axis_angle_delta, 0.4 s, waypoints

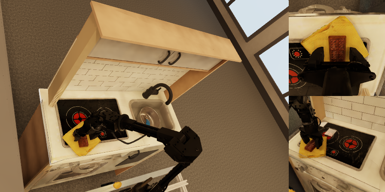R 262 111 27, 2 0 -100, 3 100 1, 54. Camera 1 500 790, 37 -65 -67, -32 -76 56

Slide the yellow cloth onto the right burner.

position: 0.2 -0.5 -1.4; rotation: -0.37 0.90 -0.25 0.7; gripper: 5.4
